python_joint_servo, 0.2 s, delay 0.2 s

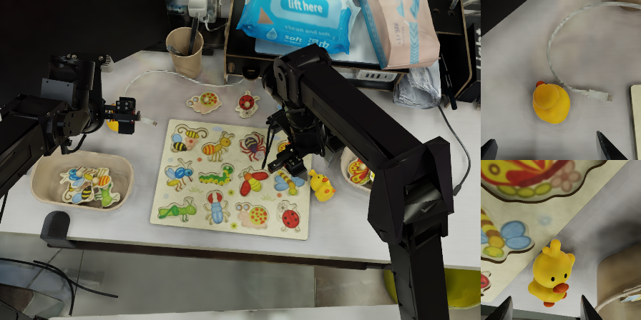R joints 28 129 110 -90 8 -2, 330 -149 61, -24 -27 -93, 54 -83 10, 44. L joints -8 94 63 -25 -3 -5, 416 248 100, 54 -3 -84, -6 -100 0, 72. Camera -3 -2 850, 40 -1 -91, 3 -100 2
right.servo_j([0.496, 2.247, 1.923, -1.562, 0.134, -0.033])
right.gripper.move(0.044)
left.servo_j([-0.148, 1.641, 1.108, -0.431, -0.055, -0.084])
left.gripper.move(0.072)

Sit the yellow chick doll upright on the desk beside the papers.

right.servo_j([0.493, 2.311, 1.855, -1.551, 0.163, -0.046])
right.gripper.move(0.045)
